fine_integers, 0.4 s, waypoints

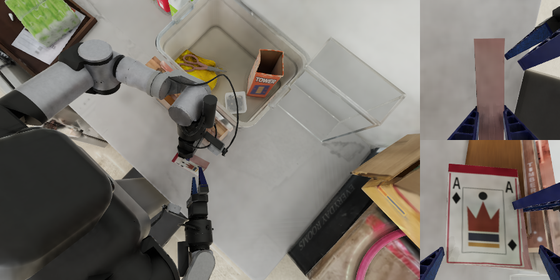R 208 -137 153, 59 73 -33, 45 4 89, 99. L 241 -78 174, -38 -30 -88, -86 -24 45, 26. Camera 249 -168 1019, 10 9 -99, 68 -74 0
20752,-13709,15337,11686,21101,16839,9890,24143,-7762,17418,21466,-15614,-1847,2587

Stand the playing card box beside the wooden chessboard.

19943,-14791,17582,11679,21111,16689,5184,25245,-2695,16260,21543,-17519,-104,0
